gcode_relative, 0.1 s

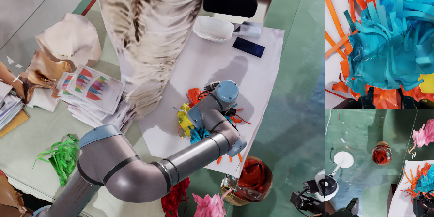R 373 -344 425, 50 -2 -87, 1 100 -1, 88. L 748 -48 66, 24 2 -97, 0 100 2, 39. Camera 87 -8 1255, 45 14 -88, 30 -95 0

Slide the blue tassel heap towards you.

T2 G91 G1 X-12.9 Y1.4 Z19.3 A0.0 B-0.4 C0.0 S80.2
